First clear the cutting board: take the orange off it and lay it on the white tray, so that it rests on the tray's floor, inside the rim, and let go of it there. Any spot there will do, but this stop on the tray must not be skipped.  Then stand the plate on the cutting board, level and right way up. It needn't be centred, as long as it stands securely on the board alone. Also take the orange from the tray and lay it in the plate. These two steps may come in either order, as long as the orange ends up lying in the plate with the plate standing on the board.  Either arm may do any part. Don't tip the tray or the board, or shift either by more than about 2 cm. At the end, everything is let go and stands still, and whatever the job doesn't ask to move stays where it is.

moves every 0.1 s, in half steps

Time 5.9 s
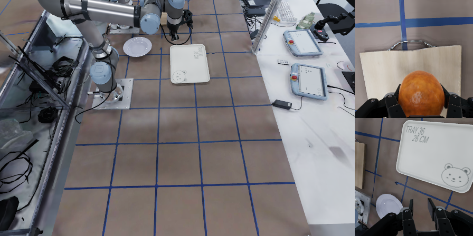C562 R483689484488592537530539413028 L485738631499600500498500400061

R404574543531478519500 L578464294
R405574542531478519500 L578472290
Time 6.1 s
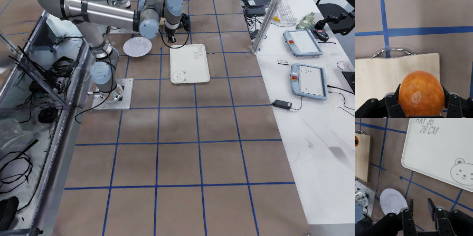C562 R477694487482589542532546417028 L490736619500600500498500400061

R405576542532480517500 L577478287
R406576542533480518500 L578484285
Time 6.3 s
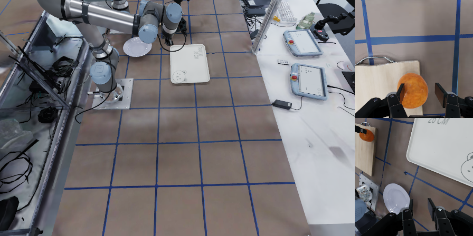C562 R471699489477585547534552422028 L495734606500600500498500400054

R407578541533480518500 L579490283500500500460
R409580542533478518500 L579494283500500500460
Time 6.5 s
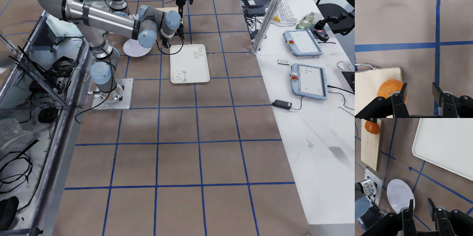C562 R466703492472581551535559427028 L499734594500600500498500400044

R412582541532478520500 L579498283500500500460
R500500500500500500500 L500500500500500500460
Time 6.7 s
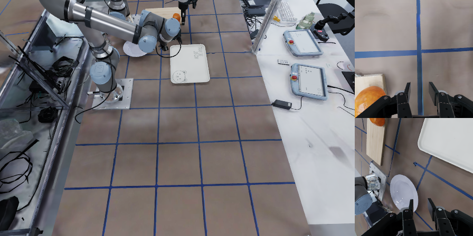C562 R461708494466576555536565433028 L504733582500600500498500400027

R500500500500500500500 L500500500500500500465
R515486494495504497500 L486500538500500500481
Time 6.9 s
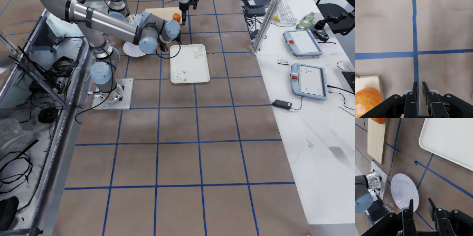C562 R461708494466576555536565433028 L504734582499600500498500400007

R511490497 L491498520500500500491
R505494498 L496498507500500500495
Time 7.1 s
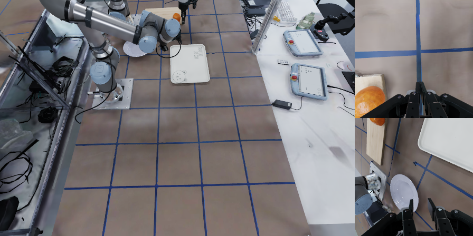C562 R462707494467577555536564432028 L503734584499600500498500400001

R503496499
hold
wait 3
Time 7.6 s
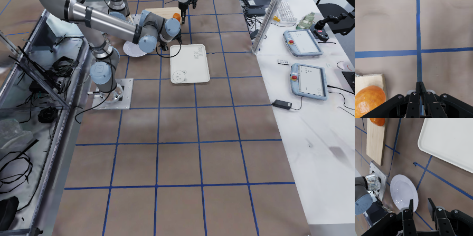C562 R462707494467577555536564432028 L503733584499600500498500400000

hold
hold
L499486506500500500540
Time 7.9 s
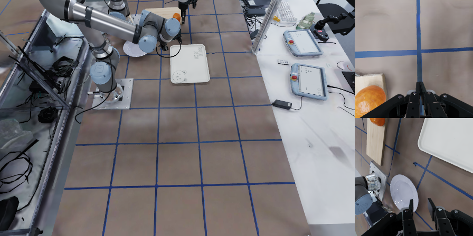C562 R462707494467577555536564432028 L503733584499600500498500400000

L495474513500500500540
L483472539500500500540
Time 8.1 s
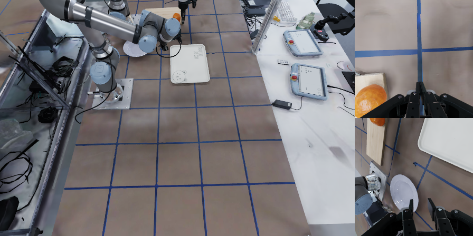C562 R462707494467577555536564432028 L502732585499600500498500400004

L475472564500500500540
L465478586500500500540
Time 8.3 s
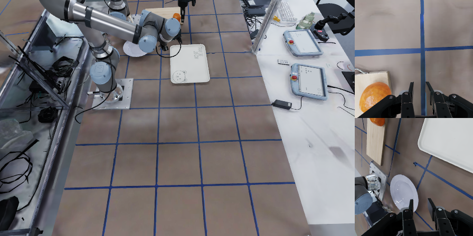C562 R462707494467577555536564432028 L501730588499600500498500400029

L456488599500500500540
L452494606500500500540
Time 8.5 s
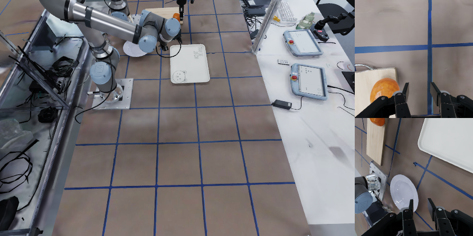C562 R462707494467577555536564432028 L499729594499600500498500400041

L451496608500500500540
L453498604500500500539
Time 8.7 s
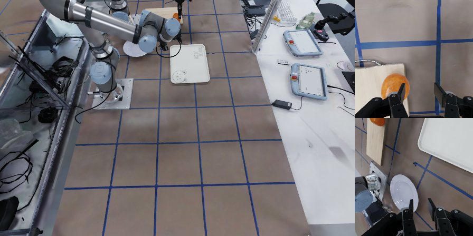C562 R462707494467577555536564432028 L496729600499600500498500400060

L457500600500500500528
L466500579501500498514
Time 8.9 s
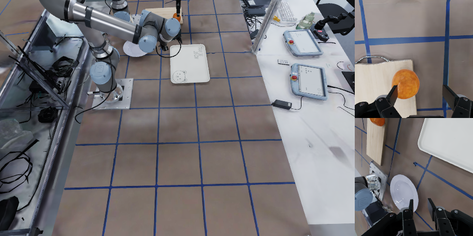C562 R462707494467577555536564432028 L493729606499600500498500400079

L473500563
L483500541
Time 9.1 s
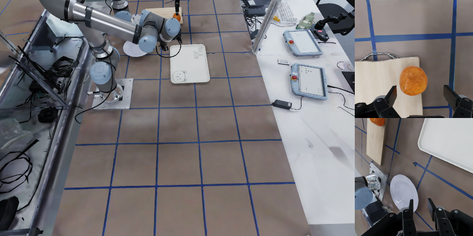C562 R462707494467577555536564432028 L491729611499600500498500400081

L489500524
L495500513
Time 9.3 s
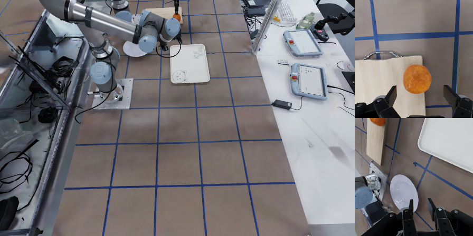C562 R462707494467577555536564432028 L490729612500600500498500400081

L499500506
hold
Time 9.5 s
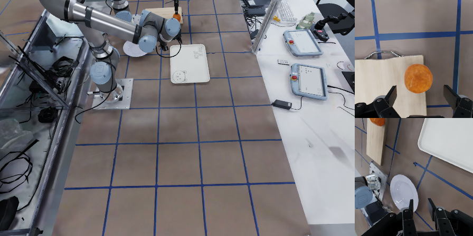C562 R462707494467577555536564432028 L490729613500600500498500400081

hold
hold
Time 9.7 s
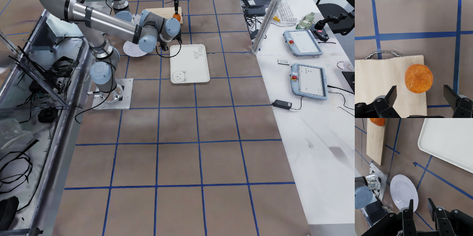C562 R462707494467577555536564432028 L490729613500600500498500400081

hold
L499516497
L498532499
L498550499
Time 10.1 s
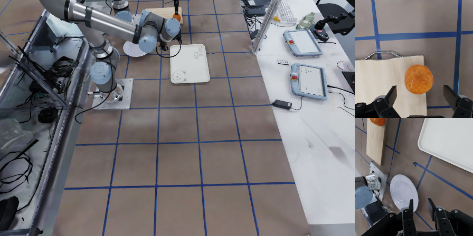C562 R462707494467577555536564432028 L490730613500600500498500400081

L497564501
L497572501
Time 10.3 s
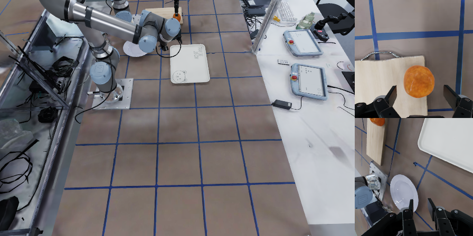C562 R462707494467577555536564432028 L490734613500600500498500400081

L497574501
L498572499
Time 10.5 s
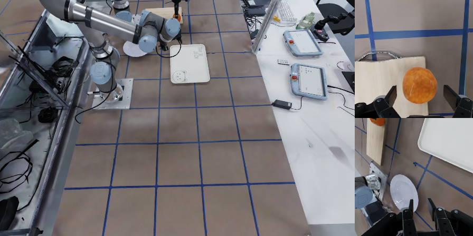C562 R462707494467577555536564432028 L490738613500600500498500400081

L498566499
L498556499
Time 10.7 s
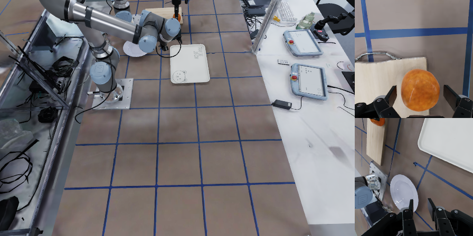C562 R462707494467577555536564432028 L490742613500600500498500400081

L498546499
L498532499
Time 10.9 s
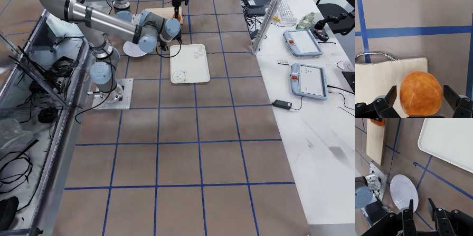C562 R462707494467577555536564432028 L490745613500600500498500400081

L498520499
L498512499
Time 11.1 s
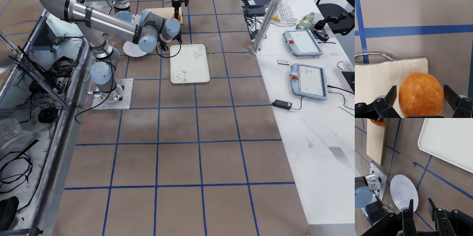C562 R462707494467577555536564432028 L490747613500600500498500400081

L498506499
hold
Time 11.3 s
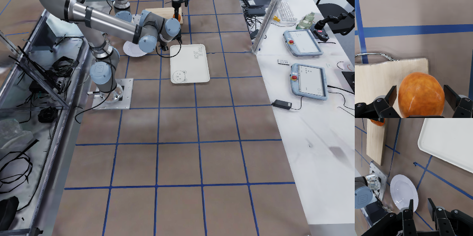C562 R462707494467577555536564432028 L490747613500600500498500400081

hold
hold
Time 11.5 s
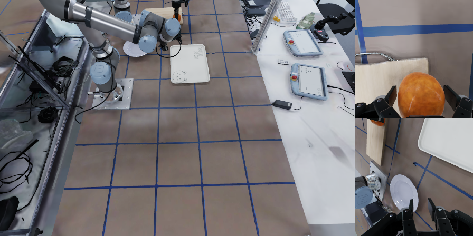C562 R462707494467577555536564432028 L490747613500600500498500400081

hold
hold
R490510501502498501500 L500498500500500500460
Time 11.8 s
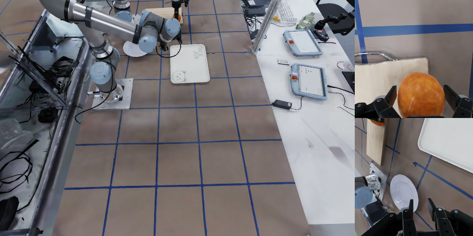C562 R462707494467577555536564432028 L490747613500600500498500400081

R481520506505496503500 L500498500500500500460
R473530508509494505500 L502498501498500499460
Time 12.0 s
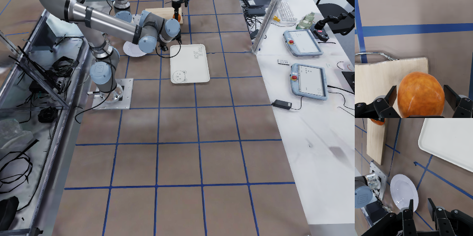C562 R461708494466577555536564432028 L490747613500600500498500400078

R467536511511492506500
R466538513512492507500 L502498501498500499460
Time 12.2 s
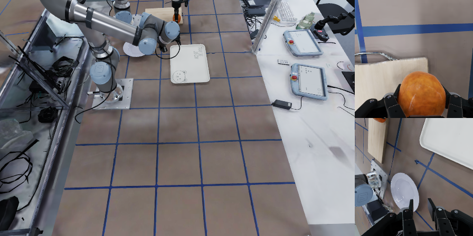C562 R459710495465575556536566434028 L490747613500600500498500400062

R463540514512492507500 L502498501500500500460
R465540515512492507500 L503482495500500500460
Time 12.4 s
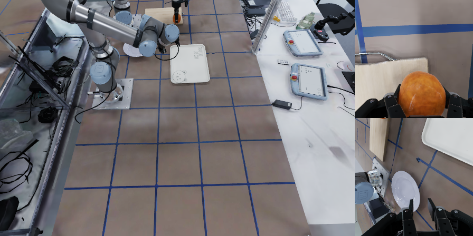C562 R457712496463573557537568437028 L490747613500600500498500400062

R465542515512492507500 L506468489500500500460
R465542515512492507500 L519450456
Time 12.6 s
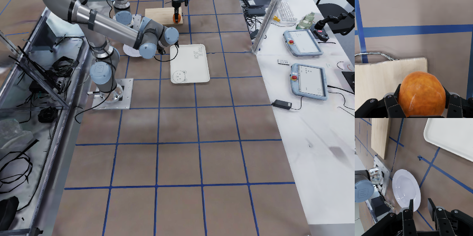C562 R455715497461571559537570439028 L490746612500600500498500400062

R465542515512492507500 L531436426
R465542515512492507500 L548434378
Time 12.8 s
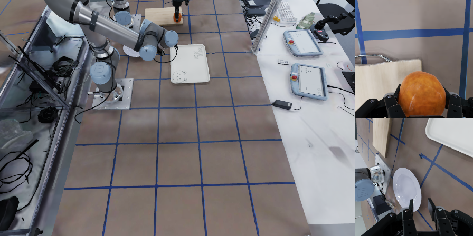C562 R453717497459569560537573442028 L492742609500600500498500400062

R466542516512492507500 L562436340
R465542518511492508500 L573448312
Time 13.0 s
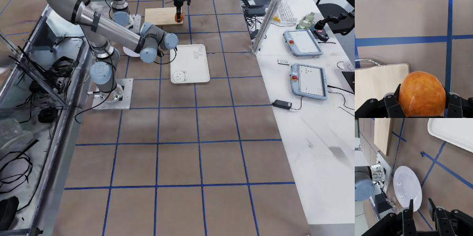C562 R451720498457567561536575444028 L495738600500600500498500400062

R465544518511490508500 L578460294
R467544519511490508500 L581472284
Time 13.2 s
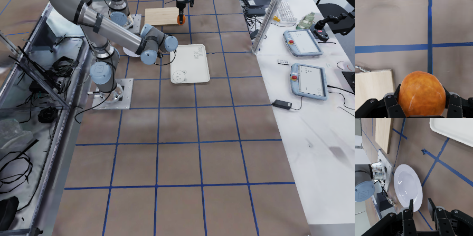C562 R449722499455564562536576447028 L500735588500600500498500400062

R467544519512490507500 L584482279
R469544520512492507500 L584492277
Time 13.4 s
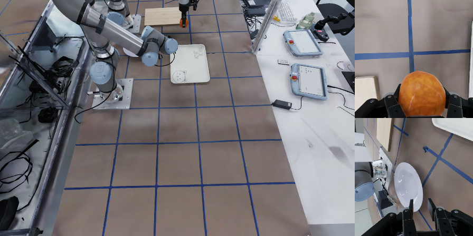C562 R447725500452562562536578449028 L506734575500600500498500400062

R469544520512492507500 L583500276
R471544520512492507500 L583512276
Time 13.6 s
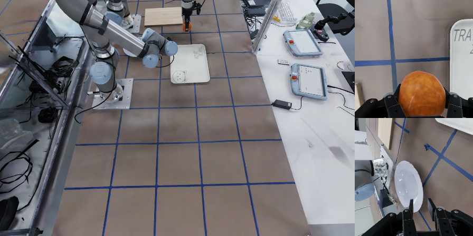C562 R445728501450560563536580452028 L511733562500600500498500400062

R471544520512492507500 L583520276
R472546521512492507500 L577532291
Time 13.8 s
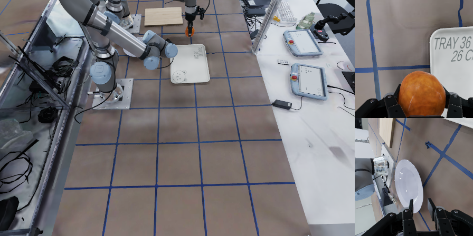C562 R443730503449557564535582455028 L516734549500600500498500400062

R472546521512492507500 L571542306
R472546521511492506500 L557550340
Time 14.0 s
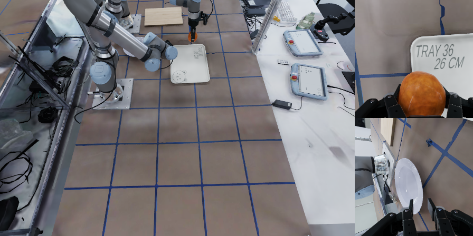C562 R442733504447555564535583457028 L521736537500600500498500400062

R474546522511492506500 L546556370
R478542520507494504500 L531554410
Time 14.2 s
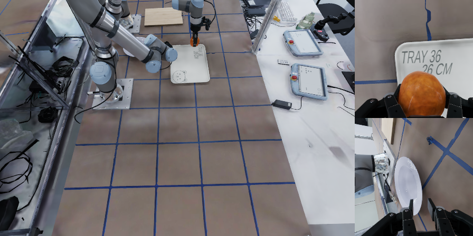C562 R440736505445553565534585460028 L524739528500600500498500400062

R482536517505496503500 L520548442
R486526513 L512536465
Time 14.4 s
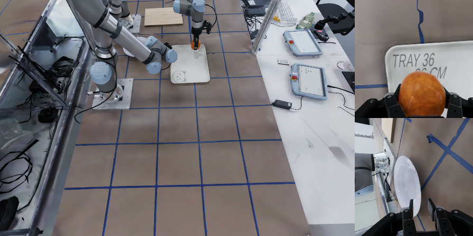C562 R439738506444552565534585461028 L525742524500600500498500400062

R491516509 L506524481
R494510506 L503514490
